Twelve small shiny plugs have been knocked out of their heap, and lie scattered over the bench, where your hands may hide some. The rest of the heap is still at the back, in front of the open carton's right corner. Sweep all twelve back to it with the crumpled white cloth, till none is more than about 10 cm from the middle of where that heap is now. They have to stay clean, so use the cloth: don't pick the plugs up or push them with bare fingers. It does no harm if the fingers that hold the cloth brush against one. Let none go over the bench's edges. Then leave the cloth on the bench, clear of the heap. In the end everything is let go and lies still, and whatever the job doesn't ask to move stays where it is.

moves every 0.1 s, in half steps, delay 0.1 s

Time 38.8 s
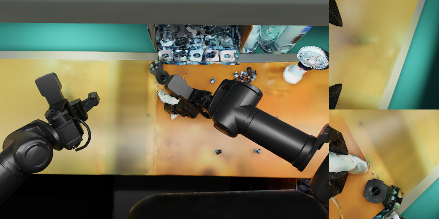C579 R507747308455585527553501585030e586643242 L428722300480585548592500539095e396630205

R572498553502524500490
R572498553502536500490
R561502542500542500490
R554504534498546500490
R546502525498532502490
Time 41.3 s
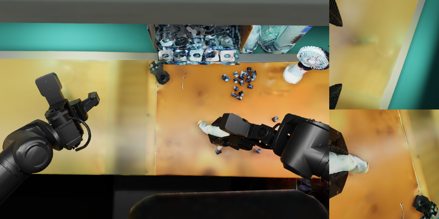C579 R538740270450585516530500595030e622629221 L428722300480585548592500539095e396630205

R486500381498478500490e515490455
R488500409498486502490
R490500435498490502490
R498500468
R497498490
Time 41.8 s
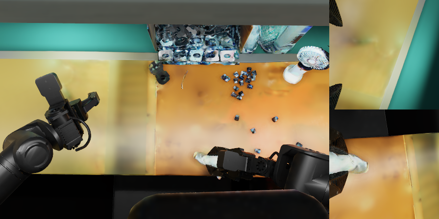C579 R535740251448585509518501598030e624627214 L428722300480585548592500539095e396630205

hold
hold
R502518498
R502536496
R501536492
R498522496
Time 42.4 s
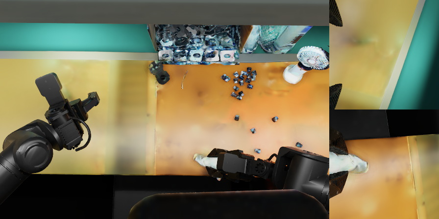C579 R536745250448585509518501598030e623628214 L428722300480585548592500539095e396630205

R503510514500504500490
R510502527500508500490
R522498557500510500490
R533500576502512500490
R540498590504506500490
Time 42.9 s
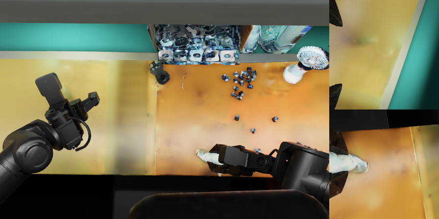C579 R540747259449585512524501597030e622629217 L428722300480585548592500539095e396630205

R542498585502498500490
R544498591502492500490
R544498591502488500490
R542496595504490500490
R541496598504490500490e476512536
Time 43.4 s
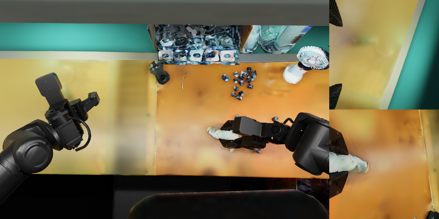C579 R550747278447585507517502599030e620630225 L428722300480585548592500539095e396630205

R536496596e470516536
R532498596
R528498592502512500490
R526496592502520500490
R518496567502516500490
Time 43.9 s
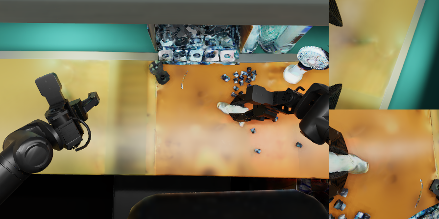C579 R559747300448585510520502598030e614632232 L428722300480585548592500539095e396630205

R515496547502514500490
R507480522500508500490
R502462506
R507462482502490500490
R517476457502482500490
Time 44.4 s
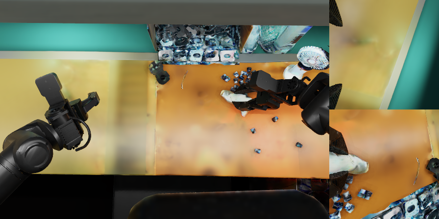C579 R560741305448585512523500597030e616630233 L428722300480585548592500539095e396630205

R529492418500472500490
R535500389498462500490
R544506373498458498490
R543504369500456498490e533476458
R543504365498456498490e529476458
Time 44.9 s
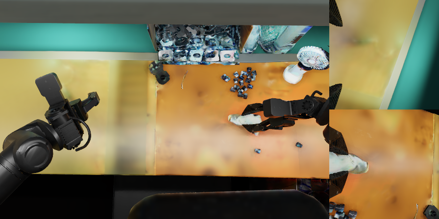C579 R568739279447585494488499599030e624624226 L428722300480585548592500539095e396630205

R541504365498456498490
R540502377498460498490
R535502387498464500490
R527500418500474500490
R518500443498482498490
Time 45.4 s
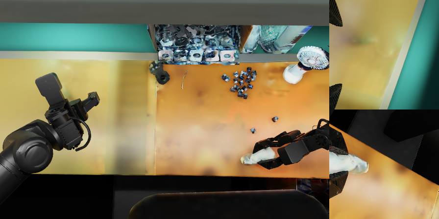C579 R577740250453585477456500590030e630618220 L428722300480585548592500539095e396630205

R508500473498490500490
R501500492
hold
hold
hold
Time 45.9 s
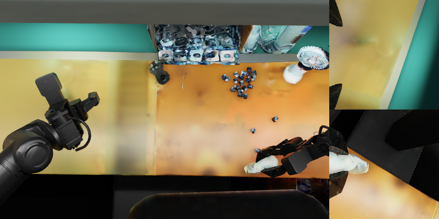C579 R578740247454585474452501588030e630618219 L428722300480585548592500539095e396630205

R500518498
R500538498
R498534498
R496522500
R495510516502496500490
R492504529502490500490
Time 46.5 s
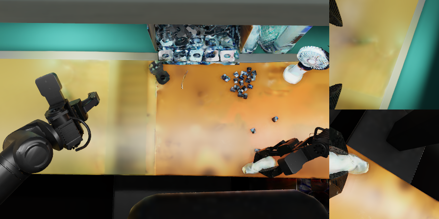C579 R578746247454585473451501587030e626623222 L428722300480585548592500539095e396630205

R480500557502490500490
R473500578500490500490
R462498591502500502490
R458498595502512502490
R462498591502522500490
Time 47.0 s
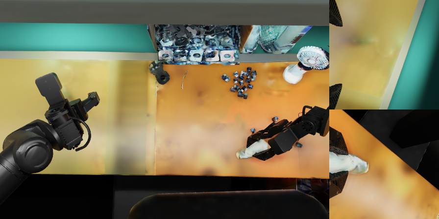C579 R571747263455585471448502586030e619629230 L428722300480585548592500539095e396630205

R464498593502528500490
R468498588502536502490
R470498590502542502490
R480498588500546500490
R482500587500548500490
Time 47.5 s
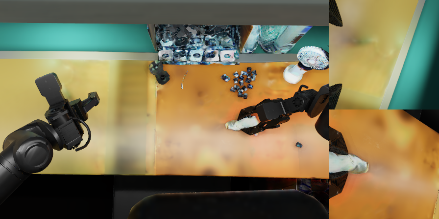C579 R564747287449585489481501598030e613632234 L428722300480585548592500539095e396630205

R489498579500544502490e480518495
R495498571500538502490e480518495
R499500550500530502490
R500500536500520502490
R503484516500510500490
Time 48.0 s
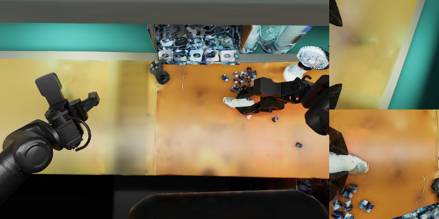C579 R563746303447585505511501599030e611635233 L428722300480585548592500539095e396630205

R504464506500506500490
R520464499500520500490
R536476494500534500490
R551492481500548500490
R563500476498562498490
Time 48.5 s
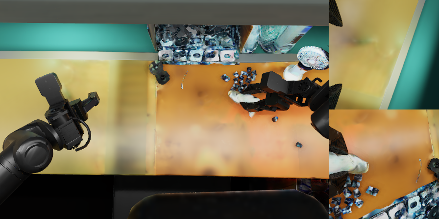C579 R569739305450584520536499593030e617632225 L428722300480585548592500539095e396630205

R568506465496566498490
R566504464498566500490
R569506459498566500490
R569506455498566500490
R569506453496566500490e490506416
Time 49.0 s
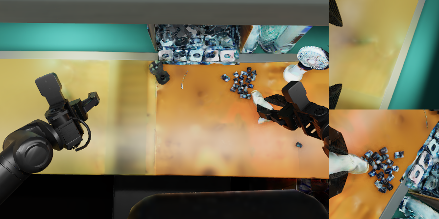C579 R587739299472584546584499554030e622630206 L428722300480585548592500539095e396630205

R569506449496566502490e478514415
R569504445498568502490
R572508439498570500490
R572506433498568502490
R571506429498568504490
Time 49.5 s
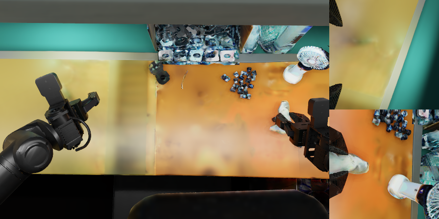C579 R606739288503585553600500494030e615632187 L428722300480585548592500539095e396630205

R579504419498568502490
R580504411500570502490
R572504409500560500490
R562504412498548500490
R546502433498534502490
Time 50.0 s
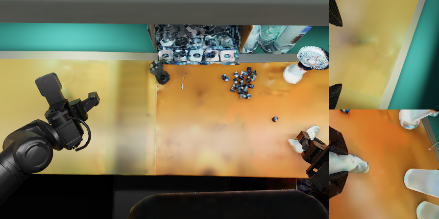C579 R625740268530585544582500442030e604634172 L428722300480585548592500539095e396630205

R533502452500522500490e470500474
R517500477500510500490e481502485
R503500490
hold
hold
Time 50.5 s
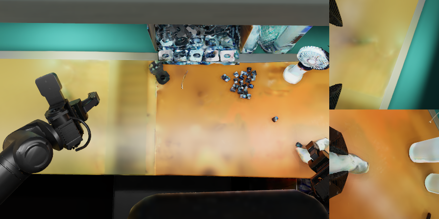C579 R629740262534585541576501435030e599634167 L428722300480585548592500539095e396630205

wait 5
R502518500
R504534498
R502532500
R500522502
R491510519500494500490
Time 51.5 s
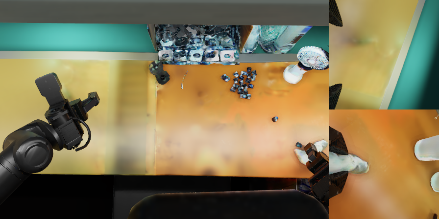C579 R629746261534585540576501435030e599636170 L428722300480585548592500539095e396630205

R484504529500488500490
R473498554502480498490
R462498569500476498490
R451498581502476500490
R450496586502478500490
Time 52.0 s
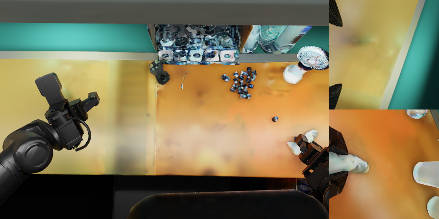C579 R621746274527585545585501448030e600639177 L428722300480585548592500539095e396630205

R443498580500484500490
R443496582502488498490
R439496582502494500490
R437498580
R437496582502504500490
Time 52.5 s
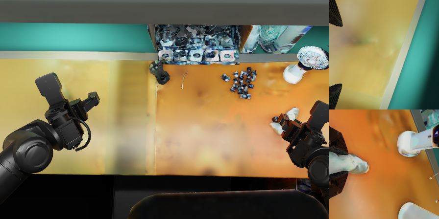C579 R607746292523585547589500455030e597645190 L428722300480585548592500539095e396630205

R437496582502508500490
R437496582502512502490
R441496582502516502490
R454496565502514502490
R465494552504510502490
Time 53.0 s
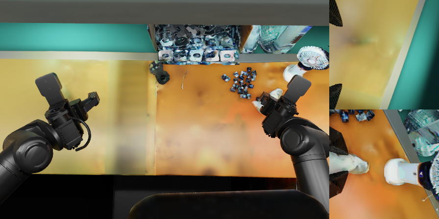C579 R593746309528585544584500445030e587652204 L428722300480585548592500539095e396630205

R485478523e505498518
R490462505e526494496
R492468468
R478482435
R461500392
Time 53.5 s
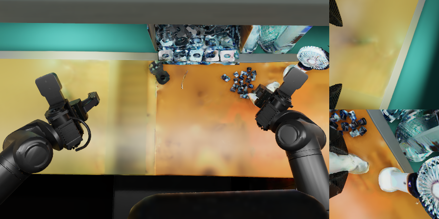C579 R589740307529585545582501443030e587651200 L428722300480585548592500539095e396630205

R454504373
R451510363e509472397
R451508367e512466407
R465516396
R473526426
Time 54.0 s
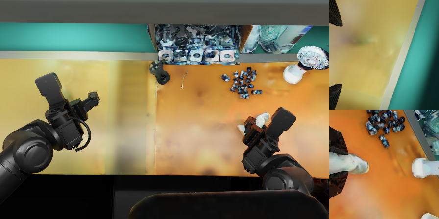C579 R578740278529585545582501443030e588646180 L428722300480585548592500539095e396630205

R488530465
R493534484e507504512
R500522498e513504517
R502512504
R502504504
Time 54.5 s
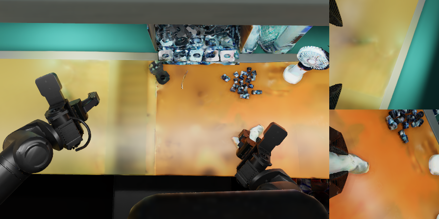C579 R576747273529585544582501443030e588645178 L428722300480585548592500539095e396630205

hold
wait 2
R500500502500500500514
R500500502500500500513
R500500500500500500511
R500500498500500500505
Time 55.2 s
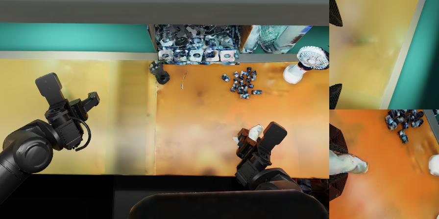C579 R576747274529585544582501443041e588645178 L428722300480585548592500539095e396630205

hold
hold
hold
hold
R500476500500500500513
R498450500500500500513
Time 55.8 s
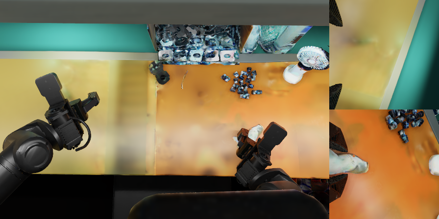C579 R576745273529585544582501443044e589644177 L428722300480585548592500539095e396630205

R495412492500500500540
R491386483500500500540
R487404481502498500534
R489432481500498500519
R493470486498500500508
